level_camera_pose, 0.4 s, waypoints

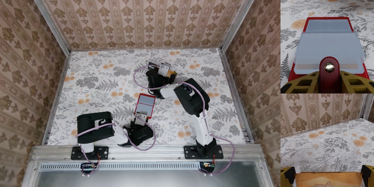R 142 859 646, 51 20 84, 86 -2 -51, 84. L -20 936 366, 20 42 89, 97 4 -24, 21. Camera 954, -3 87 49, 100 3 0
R535715411551520584586498449084 L495734341520542589597504476021

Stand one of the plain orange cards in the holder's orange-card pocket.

R535715411550520584586498449094 L496734341521542588597501476000
